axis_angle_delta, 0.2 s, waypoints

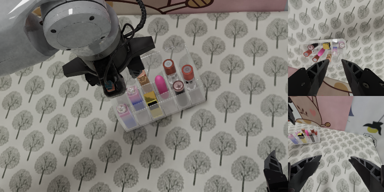R 363 -304 132, 79 20 -58, 27 -96 2, 79. L 485 -1 133, 13 5 -99, -37 93 0, 33. Camera 170 -217 713, 42 26 -87, 14 -97 -21

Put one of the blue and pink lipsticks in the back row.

left position: 0.2 -0.4 -3.3; rotation: -0.40 -0.72 0.57 0.2; gripper: 3.3
